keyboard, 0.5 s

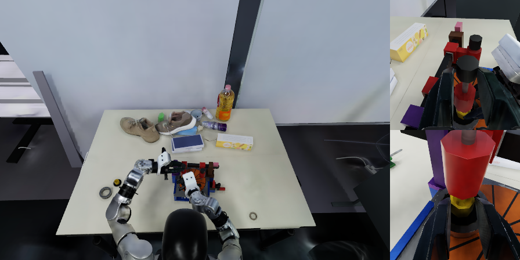R -22 868 449, -40 39 83, 90 -1 44, 22. L -34 768 453, 95 25 21, 21 3 -98, 21. Camera 987, 2 75 66, 100 -3 0

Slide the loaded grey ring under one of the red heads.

R> a1 x22 L> f13 s1 x21
